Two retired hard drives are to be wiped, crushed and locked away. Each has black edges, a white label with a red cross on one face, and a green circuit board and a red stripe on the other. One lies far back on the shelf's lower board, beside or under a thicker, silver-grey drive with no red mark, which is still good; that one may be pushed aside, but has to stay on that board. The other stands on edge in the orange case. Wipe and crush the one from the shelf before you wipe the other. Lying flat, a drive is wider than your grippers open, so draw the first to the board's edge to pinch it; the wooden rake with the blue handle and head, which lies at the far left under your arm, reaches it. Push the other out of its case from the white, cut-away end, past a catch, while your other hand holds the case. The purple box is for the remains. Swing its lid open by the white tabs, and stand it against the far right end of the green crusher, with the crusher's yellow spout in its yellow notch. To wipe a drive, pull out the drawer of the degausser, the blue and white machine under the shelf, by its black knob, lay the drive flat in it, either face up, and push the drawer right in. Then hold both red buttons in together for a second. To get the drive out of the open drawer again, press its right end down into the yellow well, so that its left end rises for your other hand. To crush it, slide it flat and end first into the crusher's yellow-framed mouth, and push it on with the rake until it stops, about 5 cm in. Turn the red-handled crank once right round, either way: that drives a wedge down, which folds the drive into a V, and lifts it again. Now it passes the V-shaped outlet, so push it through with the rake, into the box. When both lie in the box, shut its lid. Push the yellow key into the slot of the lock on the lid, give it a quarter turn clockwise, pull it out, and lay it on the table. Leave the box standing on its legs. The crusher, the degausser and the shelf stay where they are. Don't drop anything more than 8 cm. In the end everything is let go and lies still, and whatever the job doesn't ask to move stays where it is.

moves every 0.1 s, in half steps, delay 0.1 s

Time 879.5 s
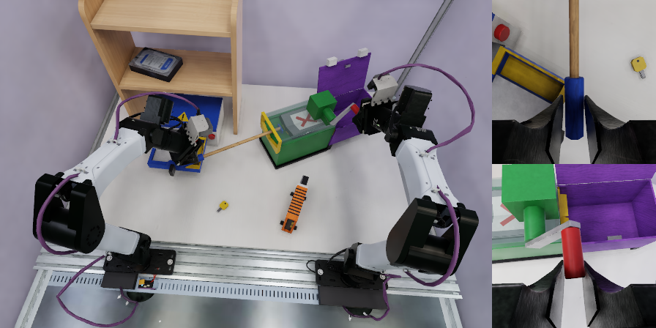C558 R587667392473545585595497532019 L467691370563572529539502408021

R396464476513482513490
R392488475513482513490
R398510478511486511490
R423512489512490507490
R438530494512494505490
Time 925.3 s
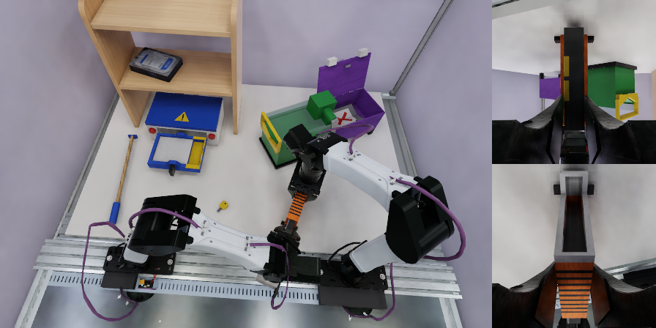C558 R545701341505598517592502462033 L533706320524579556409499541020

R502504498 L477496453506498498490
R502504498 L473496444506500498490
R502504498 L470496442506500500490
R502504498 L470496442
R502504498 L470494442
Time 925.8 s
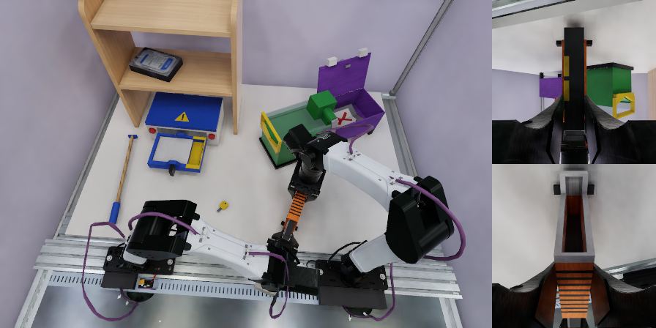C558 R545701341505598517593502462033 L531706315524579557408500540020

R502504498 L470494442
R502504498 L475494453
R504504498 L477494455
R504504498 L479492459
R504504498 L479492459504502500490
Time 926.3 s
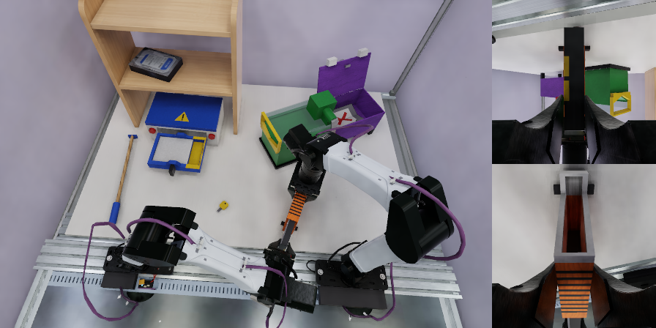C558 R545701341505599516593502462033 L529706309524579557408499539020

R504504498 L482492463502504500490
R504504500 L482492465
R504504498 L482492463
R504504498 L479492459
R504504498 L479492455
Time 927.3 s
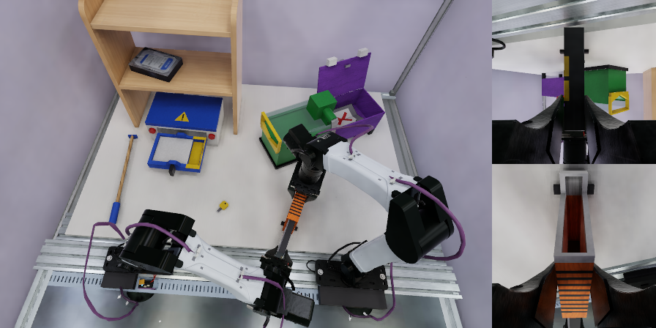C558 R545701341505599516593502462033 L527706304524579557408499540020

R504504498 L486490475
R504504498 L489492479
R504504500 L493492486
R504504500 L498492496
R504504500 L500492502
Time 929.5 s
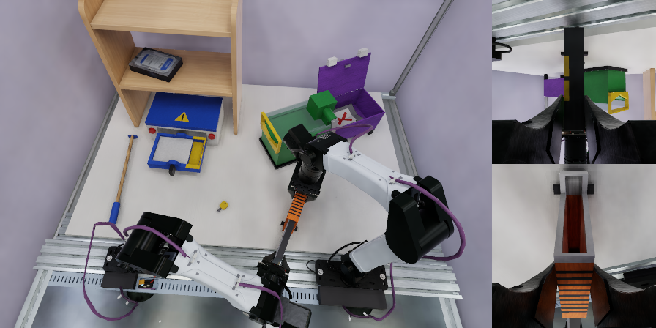C558 R545701341505599516593502462033 L524706300524579556409499541020

R504504500 L476492441
R504504500 L478492439500498496490
R504504500 L473466460491490489490
R504504500 L469442480483484481490
R504504500 L470428500476478475490
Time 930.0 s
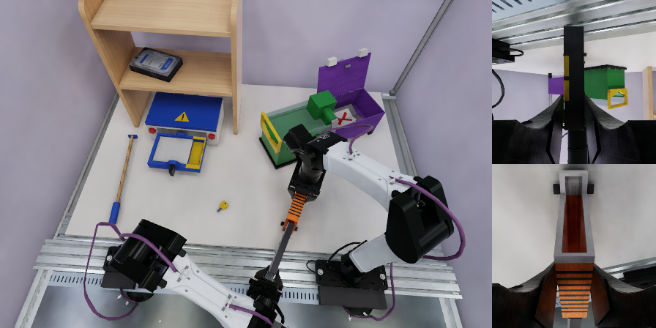C558 R545701341504599516593502462033 L519704290526579556410499543020

R504504500 L467416510470474470490
R504504500 L461426514468472472490
R504504500 L463456514473474482490
R504504502 L463468518471470484490
R504504502 L463474524467466482490
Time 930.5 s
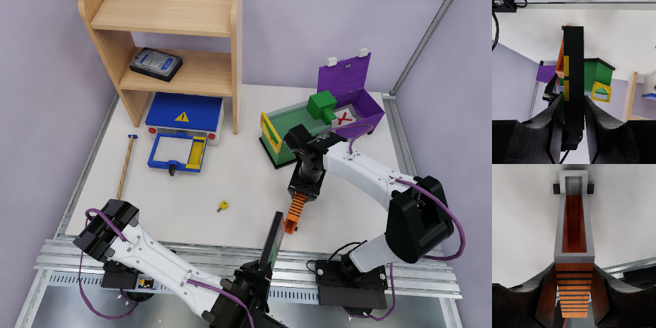C558 R545701341504599516593502462033 L513685291536581546408522533020

R504504500 L466476528463462478490
R504504500 L466474528458460474490
R504504500 L472480526458460472490
R504504500 L477488521456460475490
R504504500 L485498519456458475490
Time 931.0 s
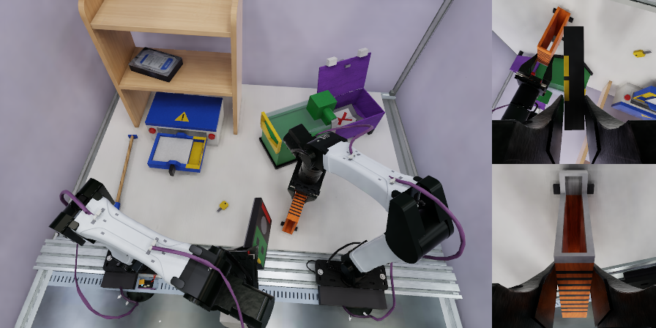C558 R545701341504599516593502462033 L505676297540584538409540509020

R504504500 L491500517454458475490
R504504500 L499504516454458475490
R504504500 L505506512452460473490
R504504500 L514510501463470478490
R504504500 L522510497465474478490
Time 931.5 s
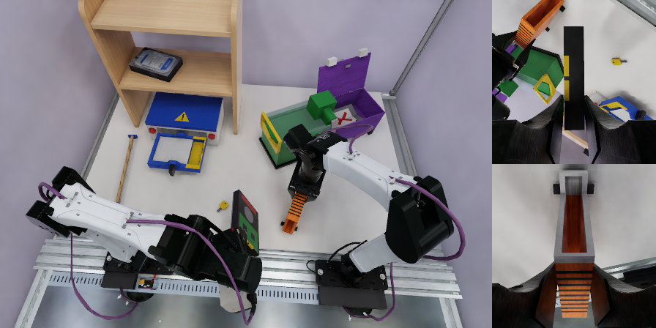C558 R545701341504599516593502462033 L499672303543585531416550479020

R504504500 L530510494465476478490
R504504500 L530510496464474476490
R504504502 L532508494471480478490
R504504500 L536504492471482478490
R504504500 L540504492470482476490
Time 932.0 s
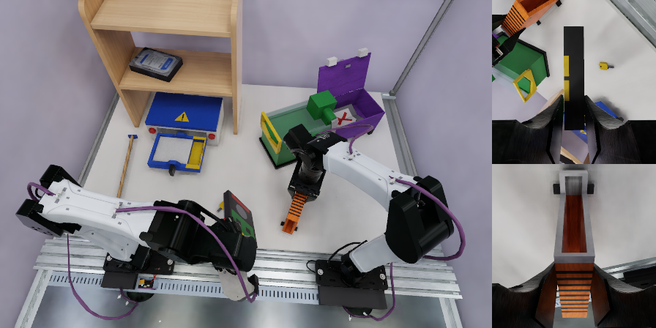C558 R545701341504599516593502462033 L497672306545585526424552462020

R504504500 L542504495468478474490
R504504500 L542504495470480476490
R504504500 L543504489475486478490
R504504500 L545504485479492481490
R504504500 L547506481483496483490
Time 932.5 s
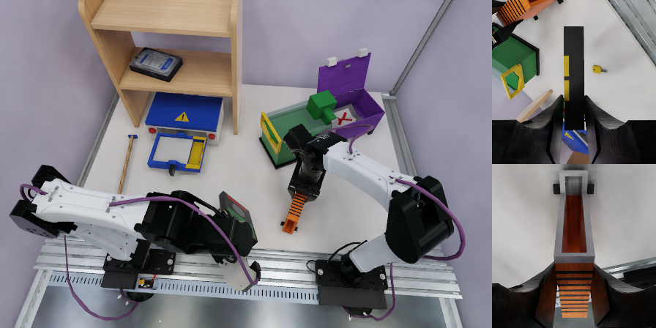C558 R545701341504599516593502462033 L496671308548584524431553450020

R504504502 L547506481485498485490
R504504500 L547506483485498485490
R504504500 L547504483485498485490
R504504500 L545504485487498487490
R504504502 L539502488491500489490
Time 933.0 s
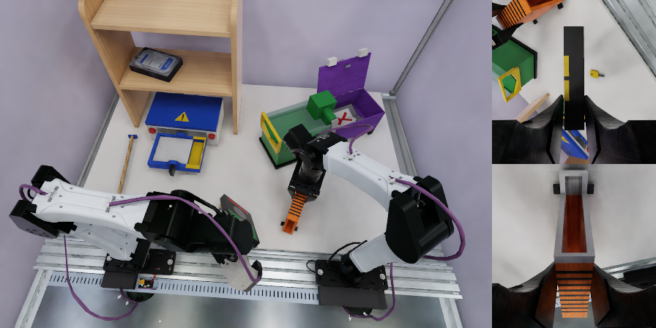C558 R545701341504599516593502462033 L497672307550584521433553447020

R504504500 L533502490495500490490
R504504500 L524496495498500492490
R504504500 L514494499500500494490
R504504500 L506496500
R504504500
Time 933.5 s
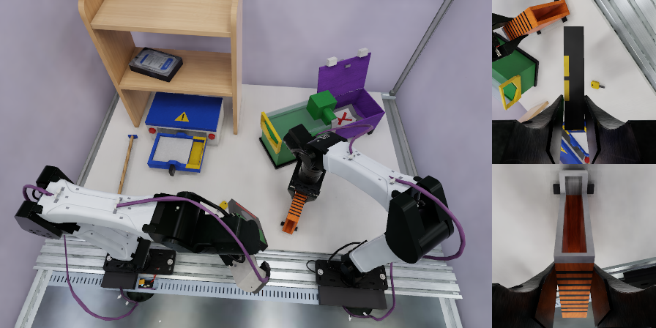C558 R545701341504599516593502462033 L502673305553583519436553445020

R504504500
R504504500
R504504502
R504504502 L499494512492490493490
R504504500 L497492522481478485490
R504504500 L500488530471468478490
R504504500 L498484530466466472490
R504504500 L500480526462466468490
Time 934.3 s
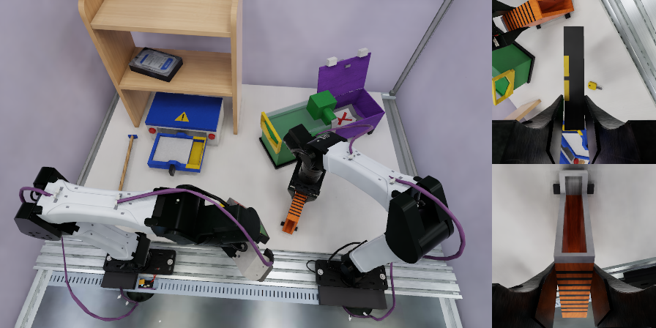C558 R545701341504599516593502462033 L502673309554582519445552435020

R504504500 L503480524462466466490
R504504500 L507480524460466466490
R504504500 L512480525460468466490
R504504502 L514478527462468464490
R504504500 L516476527462468462490
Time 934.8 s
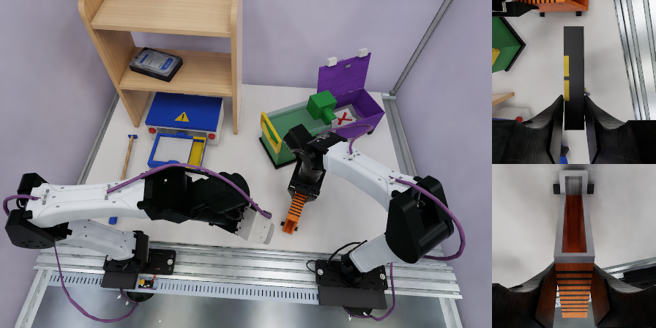C558 R545701341504599516593502462033 L501671317561577518471543415020

R504504500 L516474529461468458490
R504504500 L518470531461468458490
R504504500 L518468537463470456490
R504504502 L518466539465470454490
R504504502 L517464541465472454490
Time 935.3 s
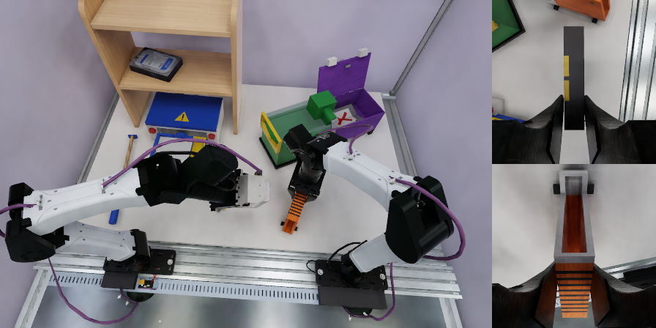C558 R545701341504599516593502462033 L501670327568570522502528404020

R504504500 L515462543465472452490
R504504500 L513458547467474450490
R504504500 L511458549469474450490
R504504502 L505460552469474450490
R504504500 L503458552471476448490
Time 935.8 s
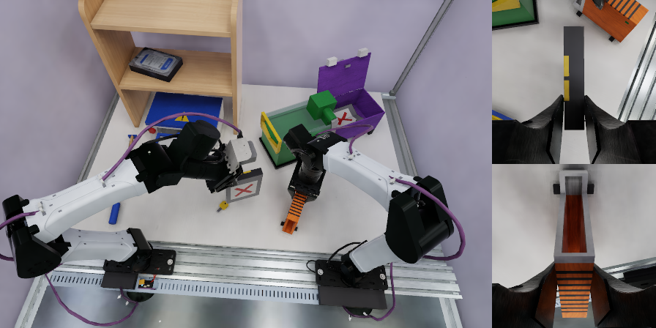C558 R545701341504599516593502462033 L498669341573562529532507405020

R504504500500500496530 L495458554473476448490
R504504500500500496530 L489458557473478448490
R504504500500500496529 L483456557475478447490
R502496502 L479458555477480447490
R500490506 L496460532485492455490
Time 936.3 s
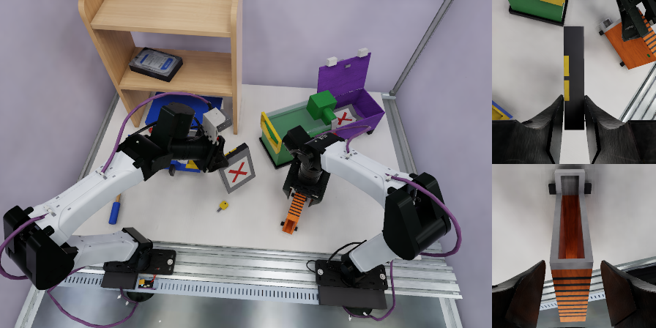C558 R546703340506599514593499462062 L491669357575554540556482419020

R500490504 L492468527485494457490
R500490504 L486470527483494457490
R498490504 L489472521486498461490
R494462500 L480476525486494465490
R488432497506500502500 L483478519488498465490
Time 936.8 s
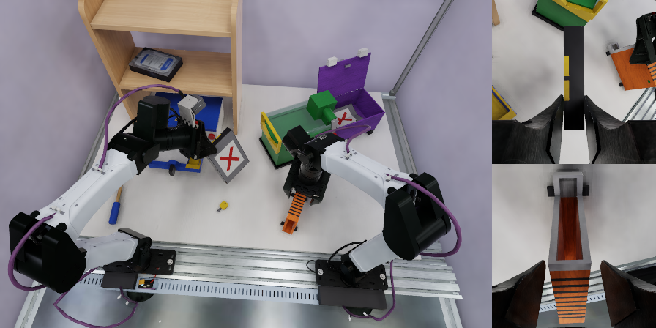C558 R546703341507599514593499462062 L482669367574546548565464434020

R484404497506498504500 L479480517486498463490
R486414495506498502500 L485480513490502469490
R472432502508494500500 L483482511490502469490
R459450511512490497500 L482482507490502467490
R440450528518486497500 L470486508486500465490
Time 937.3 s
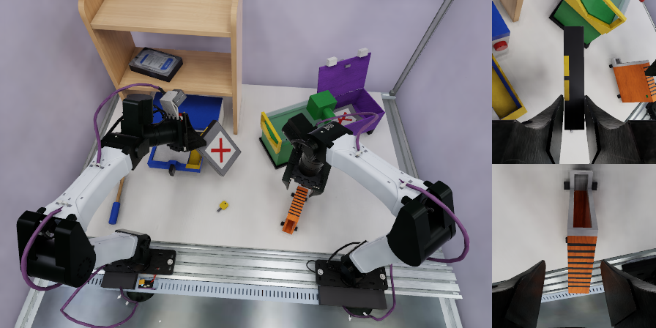C558 R543690342504598521594503465062 L474670373573542554568451446020

R448464529516490497500 L482484503490502471490
R446478537518490497500 L480486499490502469490
R443490544520488497500 L476488495488502465490
R427488555526486498500 L468492494486502463490
R412488565532482500500 L456496497484498461490
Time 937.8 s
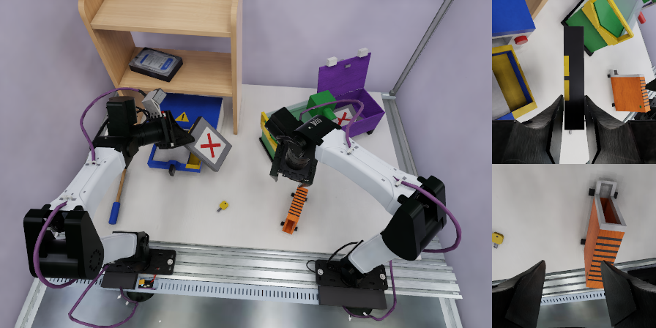C558 R533684347504595532597505475062 L463672378570539559568439459020

R408490572536480502500 L457496493484498461490
R410492572536480502500 L463494486485500459490
R408492576538478502500 L465492480485502459490
R405490578538478504500 L466492476485502457490
R405488578540478504500 L470492474485504457490
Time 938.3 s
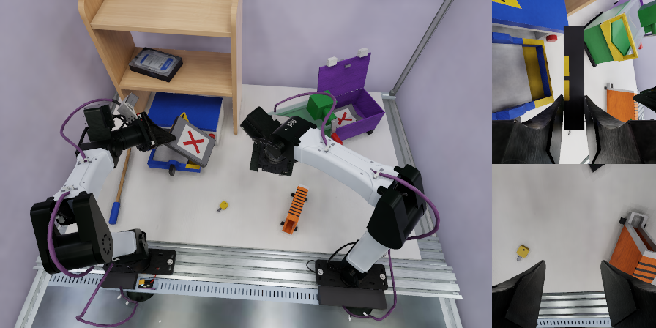C558 R520684356500588548599507488062 L448676381565536566564426478020

R403486578540476504500 L472494468485504455490
R401484578540476504500 L474494464487504453490
R400482576540476504500 L478492461487504453490
R398482576542476505500 L480494461487504451490
R396484576542476505500 L480494463487504449490
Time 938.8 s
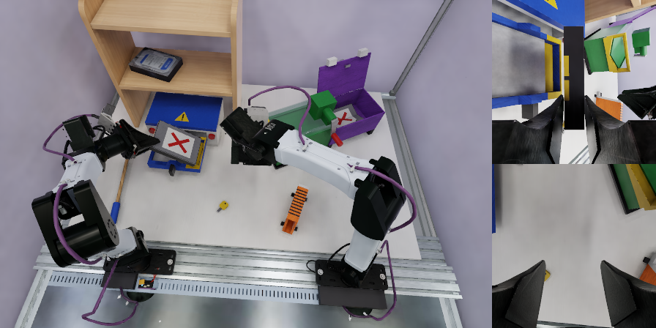C558 R506685367493578563600507503062 L435680381561533572553416494020

R396482574542476505500 L482496463489504449490
R394492575540476506487 L494504474491508454490
R396502572540476506487 L509506487494512460490
R396510572541476508490 L520510497496516464490
R417502557535482508500 L526498492500516468490
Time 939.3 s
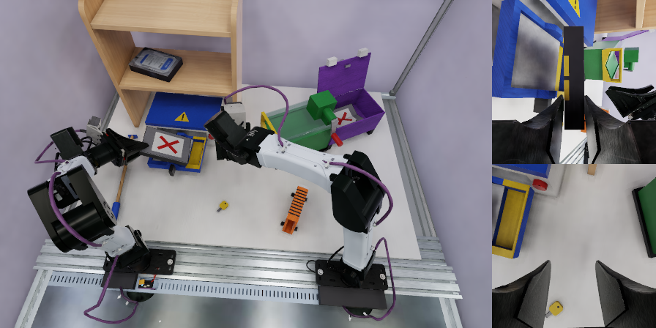C558 R492689378484565574598504518050 L426686381558531575541409506020

R425516549531484508475 L532496496502518472490
R432532542529486508475 L536496500504518474490
R430558542526484506482 L537502508503518476490
R444564531520486503500 L540500502501520478490
R448568533520488503482 L540490494501520480490
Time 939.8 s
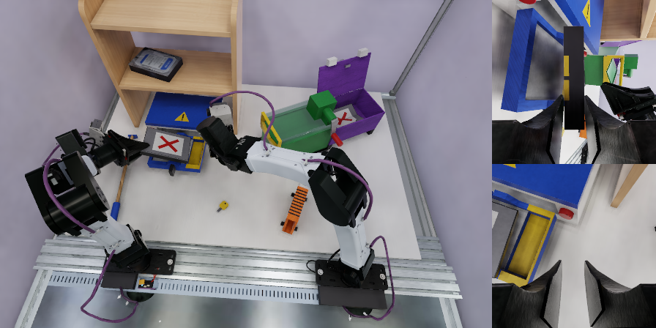C558 R482695386476553581596503527024 L425691385558530576536407508020

R450554533520488505482 L535480486503518482490
R448546537521488509488 L531478484503516482490
R454546533518490507500 L531478484503516482490
R467534522512492505500 L533480482501516480490
R476518526510494505496 L533482480501516480490
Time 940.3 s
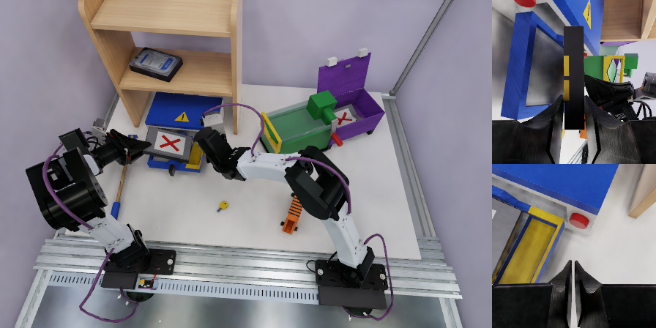C558 R477707391472548583595500532002 L426692386559529575536407507020

R484504531508494506500 L533484478499516482490
R484500535506494506500 L529484478501516484490
R484502533504494506500 L523484483503516486490
R484498537504496508500 L517486485501512488490
R482492537505496510500 L511490489502510492490
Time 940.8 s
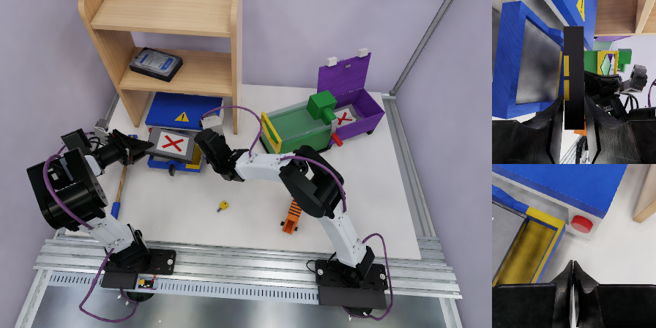C558 R476709393472547584594498533000 L429691385563526573531405506020

R480490537507496510500 L507494492500506496490
R478490535507494510500 L504498496
R480492529504494508500
R480492525504494508500
R479490519504494508500 L496498502
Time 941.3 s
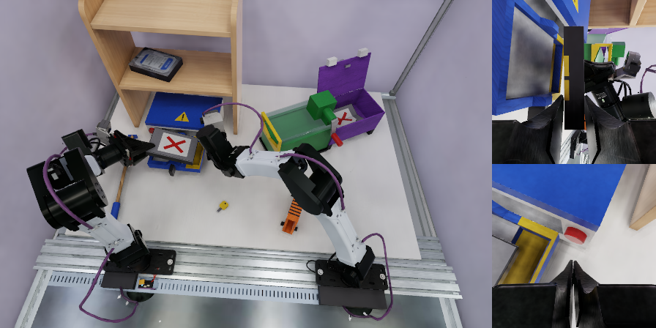C558 R477710397472546584594498533000 L430690383567523571527404506020

R479492517504494508500 L496498504
R479494515504496508500 L496498504
R479494515504496508500 L496496506
R483494515504496508500 L496496506
R489494511502498506500 L496496506
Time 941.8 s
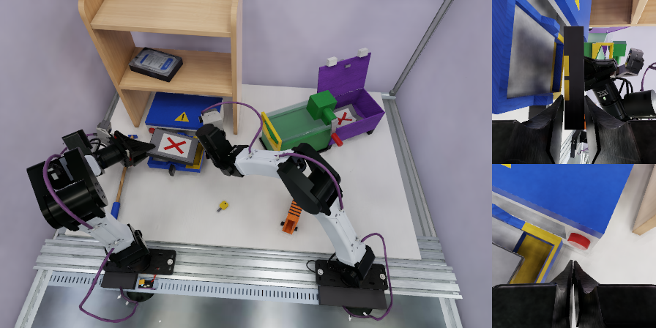C558 R475709398470545584594499534000 L430690383567524570528404506020

R494492506 L496496506
R496492504 L496496504
R498496500 L496498504
hold
hold
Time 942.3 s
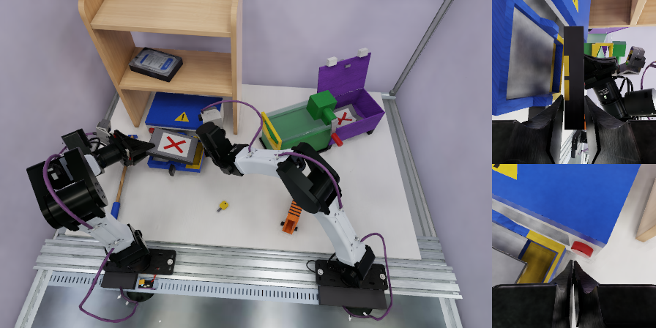C558 R474708399468543584594501535000 L430690383567524570528404505020

hold
L498512508498498500490
L501524516
L501536522494498498490
L500540526492496496490
L497532522492494498490
L495520524496494500490
L495510524498494502490
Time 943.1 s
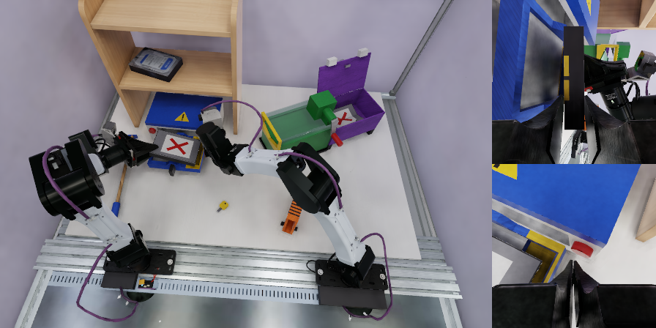C558 R474708399468543584594501535000 L431695386568525569527404508020

L495508522
L493512518
L493516516500494500490
L495516514
L495518510
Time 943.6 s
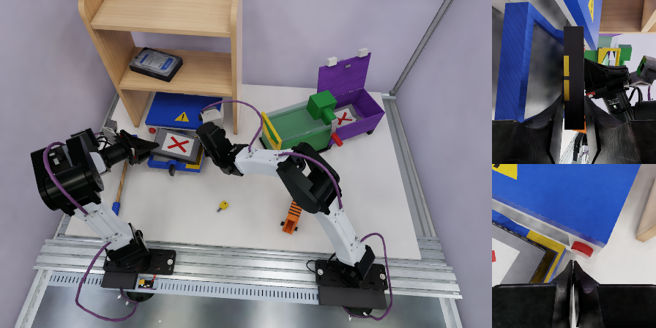C558 R474708399468543584594501535000 L431696389568524569527404507020

L496518506
L496518504
L498516502
L498514500
L498512500
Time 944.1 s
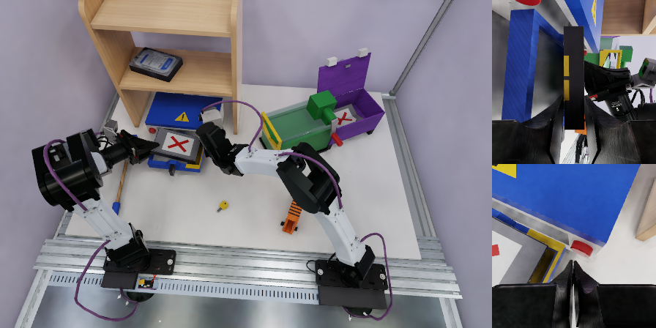C558 R474709399468544584594501535000 L431698390568524570527404506020

L498512500
L498512500
L498512500
L498512498
L498512498
L498510498
